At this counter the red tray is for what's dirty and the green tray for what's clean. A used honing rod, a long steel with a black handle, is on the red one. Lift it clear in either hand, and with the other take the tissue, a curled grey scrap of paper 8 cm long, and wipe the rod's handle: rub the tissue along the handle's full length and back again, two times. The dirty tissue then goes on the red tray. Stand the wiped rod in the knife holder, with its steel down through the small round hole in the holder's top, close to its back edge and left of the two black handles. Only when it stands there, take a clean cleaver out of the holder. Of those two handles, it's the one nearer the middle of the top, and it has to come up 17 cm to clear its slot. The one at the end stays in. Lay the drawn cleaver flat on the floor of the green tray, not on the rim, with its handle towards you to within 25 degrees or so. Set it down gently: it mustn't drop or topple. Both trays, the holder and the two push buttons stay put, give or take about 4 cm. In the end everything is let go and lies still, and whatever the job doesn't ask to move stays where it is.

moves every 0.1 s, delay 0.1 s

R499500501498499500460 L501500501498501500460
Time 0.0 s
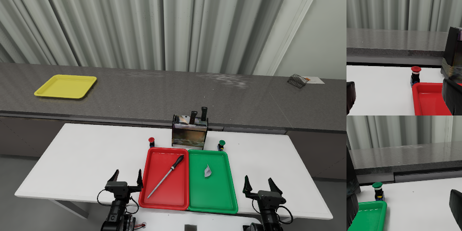C546 R599676325507502600599510492100 L452673332503505600600500497100

R498501502496499500460 L503501501496502501460
R495501505492497499460 L506501503490504502460
R493499507489495498464 L509500505486506503461
R490495509487494497478 L513495508484508504474
R489491511487493497492 L514491510483508504490
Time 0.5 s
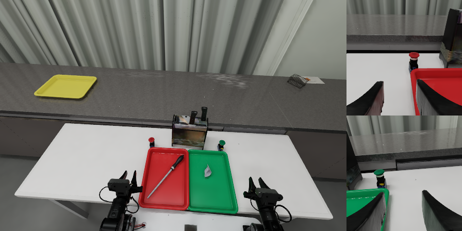C546 R597680327504514599599509495035 L453678333507519598600503492033

R488493513486493496500 L516493511482509505500
R488494513486493496500 L517496512482509505500
R487496514486493496500 L518500513482510506500
R486498514486493495500 L519502513482510506500
R484499515486493495500 L520503513482509506500
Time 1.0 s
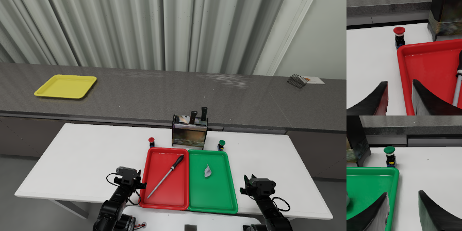C546 R592683330494539592600507504031 L459681336516548586597507478027

R483499515486493495500 L521504513481509506500
R482499515486494496500 L522505513481508506500
R482500515486495496500 L523505513481508506500
R481501516486495495500 L524506513480507507500
R480501516486496494500 L524506513480507507500
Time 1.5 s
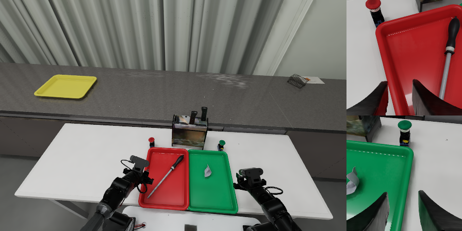C546 R585687335487561579599504513031 L468686341519572566593509463027

R478502516486496494500 L525507512480507508500
R478503515486497494500 L525508510480507508500
R477504514486497493500 L527510508479506509500
R476505513486497492500 L527510507479506509500
R475506512486498492500 L528511505479506509500
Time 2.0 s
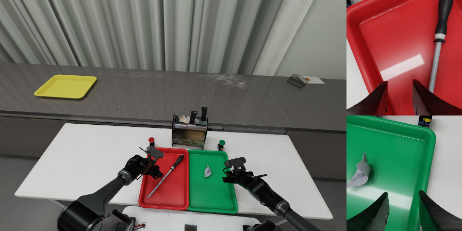C546 R575693340487579560598501519031 L479693347514590540586509451027

R475506511486499491500 L527511503478505509500
R475506510487499491500 L526509501479505509500
R478504508488500492500 L523506498481505509500
R483501505491500493500 L518501496484504507500
R488499503493501494500 L513497493486503506500
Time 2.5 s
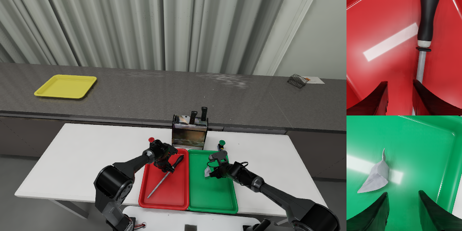C546 R563699345493591542597496523031 L491702352504599515581506442027

R491497502494501495500 L510494492488502505500
R494495501495502496500 L508491490489502505500
R496492500496501496500 L506489490490502504500
R498491500497501496500 L504487489491502504500
R500490500498501497500 L502485488493501503500
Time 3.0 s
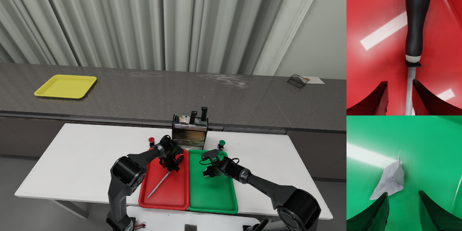C546 R557703347497594533597494525031 L496707354499600504578504438027

R501490499498501497500 L502485488493501503500
R500489499498501496500 L503485488492501503500
R500489499498501496500 L503485488492501503500
R502488499499501497500 L501483487493500503500
R505486499 L499480487495500502500
